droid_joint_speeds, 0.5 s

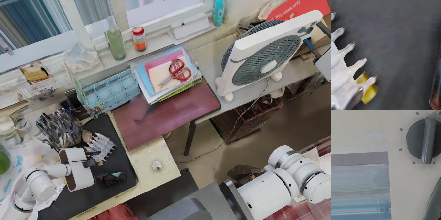R joints 54 -31 -34 -76 143 39 15, 397 -818 421, 100 -1 0, 0 5 -100, 85. L joints -117 -72 144 -110 -49 77 33, 391 136 95, 3 -58 -82, -100 6 -7, 93. Camera 62 -8 1217, 35 -18 -92, -45 -89 0

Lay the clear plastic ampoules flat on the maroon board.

[0.00, 0.00, 0.00, 0.00, 0.00, 0.00, 0.00, 0.10, 0.04, -0.06, -0.01, -0.01, 0.14, 0.01, -0.07, 0.01]
